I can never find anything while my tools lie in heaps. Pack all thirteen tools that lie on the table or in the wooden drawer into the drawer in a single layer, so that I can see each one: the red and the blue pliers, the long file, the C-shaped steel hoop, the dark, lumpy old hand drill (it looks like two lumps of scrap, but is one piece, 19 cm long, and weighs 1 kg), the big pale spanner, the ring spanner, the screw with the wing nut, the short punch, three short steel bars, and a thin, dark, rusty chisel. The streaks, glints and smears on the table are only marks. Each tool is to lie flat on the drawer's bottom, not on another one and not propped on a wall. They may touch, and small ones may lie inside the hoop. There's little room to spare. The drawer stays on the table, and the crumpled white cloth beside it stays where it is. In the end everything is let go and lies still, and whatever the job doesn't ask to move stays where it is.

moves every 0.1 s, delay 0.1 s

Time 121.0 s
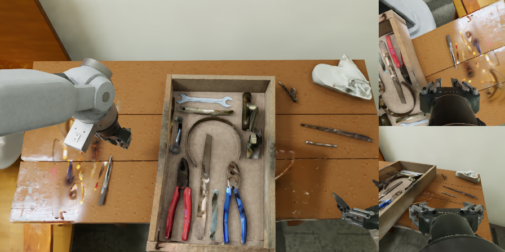C567 R600709304476557579596499530103e599670157 L456716325504600502405503532030e417570279

L474526480499485502500
L488514492500493501500
L495505495
hold
hold
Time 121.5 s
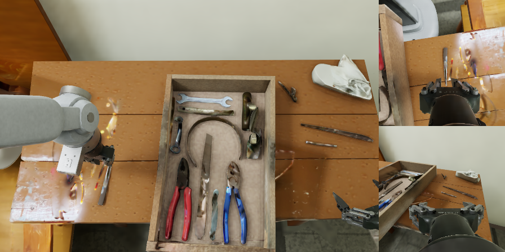C567 R600709304476557579596499530103e599670157 L447725317501600501401501513030e415573279

L499499496
L498499492
L497501483
L496501477500499500500
L497509479
L499516486
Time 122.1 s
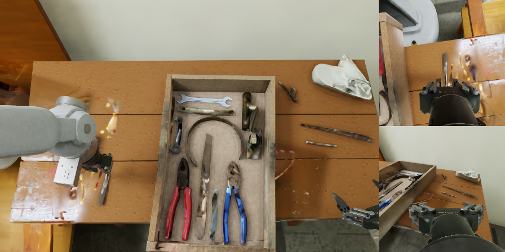C567 R600709304476557579596499530103e599670157 L446725311501600502401501512030e413572277

L499523492
L499526496
L499521500
L500514501
L501508502500500500493
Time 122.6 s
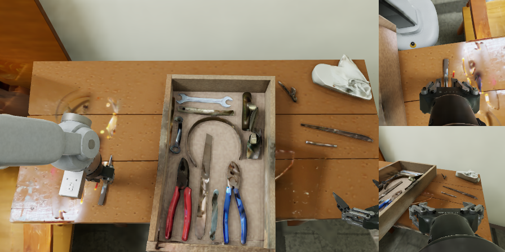C567 R600709304476557579596499530103e599670157 L446735308501600501401500512030e412579281

L501506501500500500493
L500503502500500500488
L499502501500500500492
L498500500500500500478
L499498499500500500482
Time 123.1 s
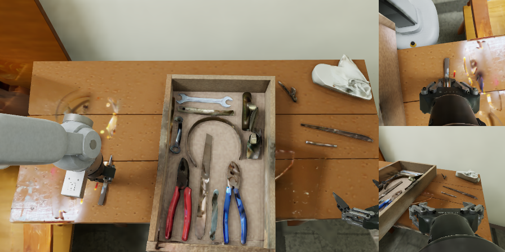C567 R600709304476557579596499530103e599670157 L446737309501600501401501512016e413580282

L500497500500500500489
L500498499500500500489
L499500499500500500489
hold
hold
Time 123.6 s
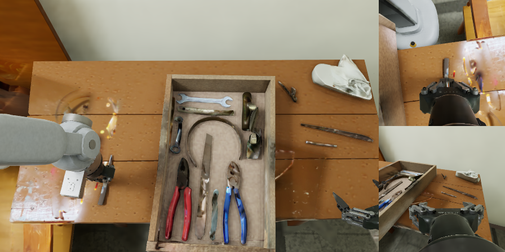C567 R600709304476557579596499530103e599670157 L446736309501600501401501512012e412580282

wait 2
L500489500
L500479500
L510459501
L518445502
L540446508500500500490
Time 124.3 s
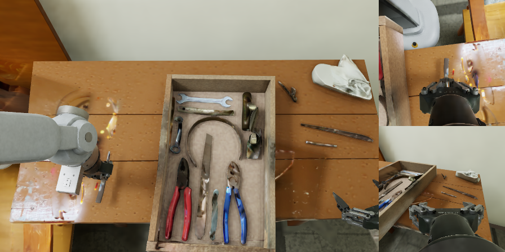C567 R600709304476557579596499530103e599670157 L448725309501600501401501511012e414572277

L556456510500499500490
L568476511e540489518
L571491513501500501490e543501528
L573500513
L574500515501499500490
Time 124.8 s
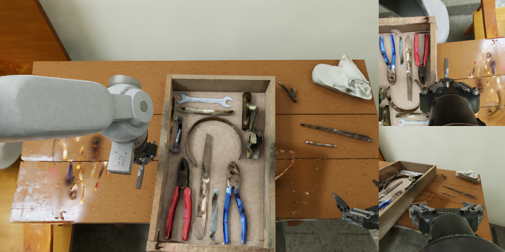C567 R600709304476557579596499530103e599670157 L474710314500600500400500508012e428563280

L573500516
L573500515501499500490e535526528
L570499515e526533528
L568500513500498498490
L550499511
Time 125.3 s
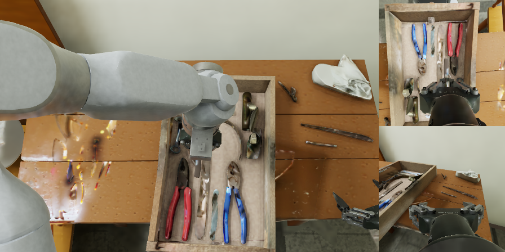C567 R600709304476557579596499530103e599670157 L512710322500600501400500506012e450573295

L531499508e507524514
L513499504e495520511
L508500500
L502500501
hold
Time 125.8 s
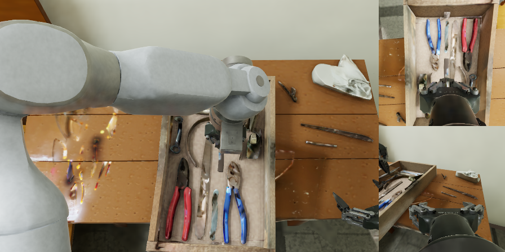C567 R600709304476557579596499530103e599670157 L523710325501600501400501505012e455579300

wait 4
L501501500
L501512500e492523510
L501523500e490534514
L500536497
L501540499
L499541499e500540512
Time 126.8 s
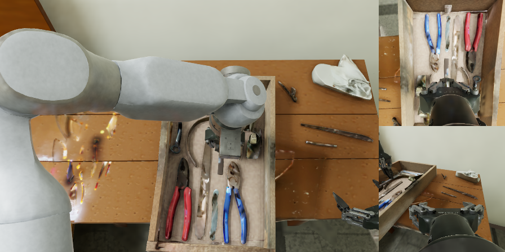C567 R600709304476557579596499530103e599670157 L524720325501600502400501505012e453591305

L499538499e496542511
L500527498
L501516500
L501507501500499500514e494517502
L500503499500499500507e491517502
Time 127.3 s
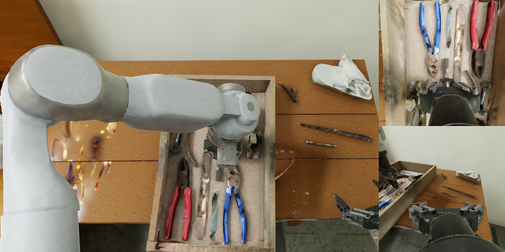C567 R600709304476557579596499530103e599670157 L523734325501600502400500505013e452604308

L501500499499499500505
hold
hold
L500500498
hold
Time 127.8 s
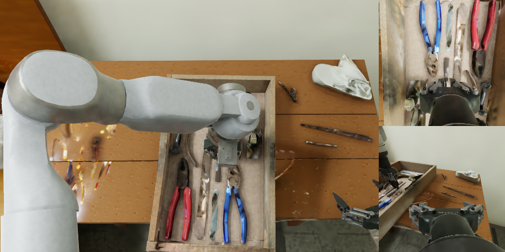C567 R600709304476557579596499530103e601670158 L523735325500600501400500504019e450607308

R502500504497495498460 L500490499
R504501508493490496460 L500479499
R512499521488478489460 L492457501501497499500
R516500529483468484460e632452579 L481443500501493500500e463475489
R524498539482464478470e633420607 L460441499501486500522e446474482
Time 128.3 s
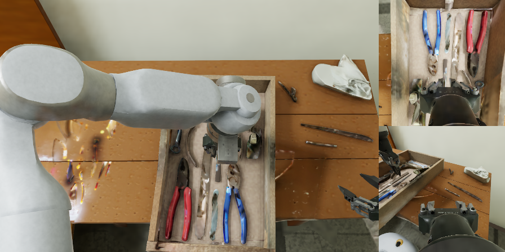C567 R601710308465569564586496551057e622663173 L521723324500600501400500501019e445602306

R526502539481463474482 L446448493500480499522
R527501541482467475494 L432468493500476500516
R528501542483471476500 L430485490500476500500
R531506541483478478500 L426498488499475500500
R532511541482482478500e462411623 L427499489500474500500
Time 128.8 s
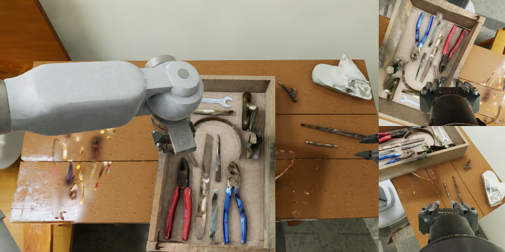C567 R609709328473594520541492591034e658614232 L491705321500600501407501463040e415593290

R528527537483487482500 L427500489500474500500e446500452
R522539535485492486500 L427500490500475500500e450503447
R517537523489496491500 L427500491500474500500
R511526517493498494500 L427500491499473500500
R506512508497500497500 L433500492500475500500
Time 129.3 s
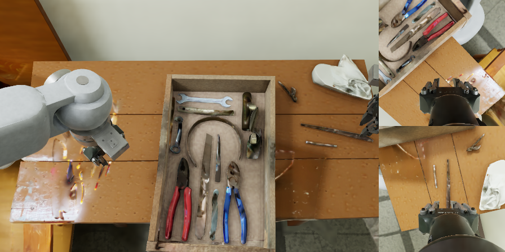C567 R619721343495600495523506597034e639595276 L458705316500600501430501428040e391596266

R501504504 L436500494500477500500
L454500496500483500500
L470500499500489500500e491506477
L487499499500495500500e497498490
L495499500
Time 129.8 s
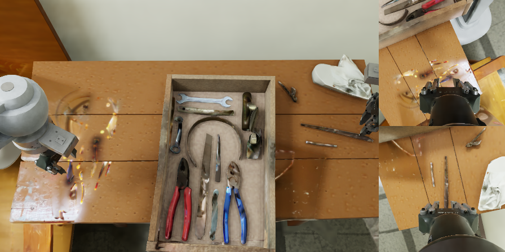C567 R620724345498600492523508597034e636597280 L431705312499600501458500409040e379605244

hold
hold
hold
R496500501
R493500503
R484500506
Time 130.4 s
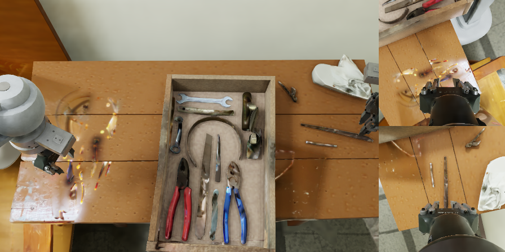C567 R619724346498600492524508597034e635597281 L430705312499600501459500409040e379605243

R479500507
R482508506
R488515503
R496523500
R499526500
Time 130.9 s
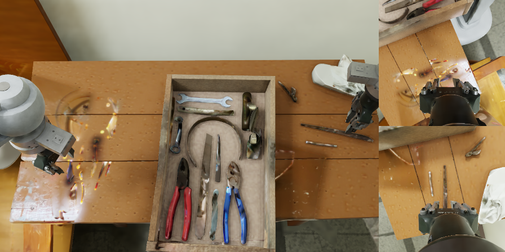C567 R612728348498600493524508597034e632599285 L430705312499600501460500409040e379605243

R500521499
R499514499
R499508501500500500491
R499507500500500500491
R500504500500500500488
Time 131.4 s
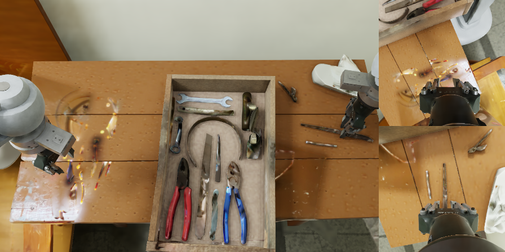C567 R612736348498600492524508597029e631604288 L430705312499600501460500409040e379605243

R500502500500500500492
R499501498499500501477
R499500498499500501480e496496503
R500500499500500500488e496495503
R501500499500499499487
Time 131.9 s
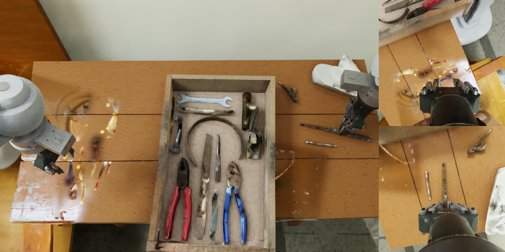C567 R612737348497600492524508597014e630604288 L430705312499600501460500409040e379605243

R501500499500500500487
hold
hold
R500490499
R500480500
